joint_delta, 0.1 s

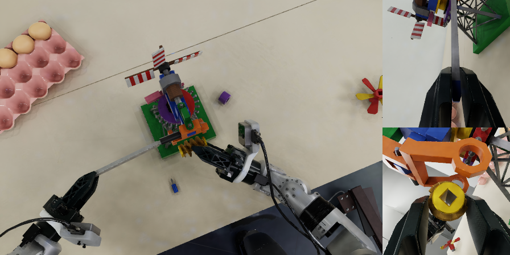R joints -20 -21 22 11 88 16 41, 300 -11 110, 60 72 35, 49 2 -87, 32. L joints -40 61 -37 49 42 -75 34, 308 184 109, 57 -82 -9, -29 -10 -95, 8. Camera 141 53 829, 26 -9 -96, -33 -94 0

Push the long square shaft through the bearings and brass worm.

R500500500500500500500468 L438486489575611459570492
